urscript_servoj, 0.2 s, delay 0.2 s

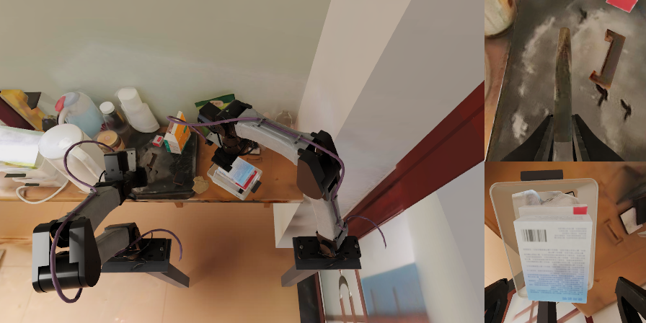R joints 51 116 105 -75 7 -3, 268 -6 161, 13 -2 -99, 80 -59 12, 83. L joints 6 60 17 -8 -2 -2, 259 341 67, 62 9 -78, 15 -99 0, 12. Camera -184 -23 922, 50 -1 -87, -1 -100 1
servoj([0.8952, 2.0256, 1.8398, -1.3169, 0.1171, -0.0462]) # right
rq_move(20) # right
servoj([0.1036, 1.0544, 0.2991, -0.1373, -0.0306, -0.0338]) # left
rq_move(220) # left

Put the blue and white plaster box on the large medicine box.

servoj([0.8986, 2.0642, 2.0510, -1.5280, 0.1461, -0.0431]) # right
rq_move(18) # right
servoj([0.1086, 1.1703, 0.2488, 0.0378, -0.0254, -0.0200]) # left
rq_move(255) # left
